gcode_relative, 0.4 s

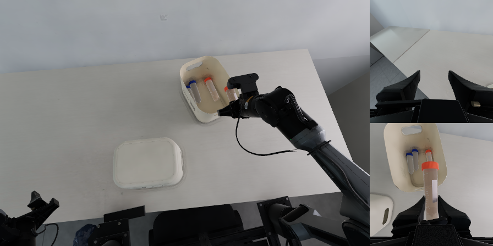R 377 -207 198, 38 -1 -92, 2 -100 2, 28. L 197 436 251, 66 51 -55, 48 -85 -22, 70. Camera 181 9 733, 31 -6 -95, -19 -98 0

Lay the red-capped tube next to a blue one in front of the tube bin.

T1 G91 G1 X-89.3 Y-20.7 Z-52.7 A3.1 B2.4 C-2.0 S22.5
T2 G91 G1 X-0.6 Y0.7 Z0.0 A0.0 B0.0 C0.2 S69.7
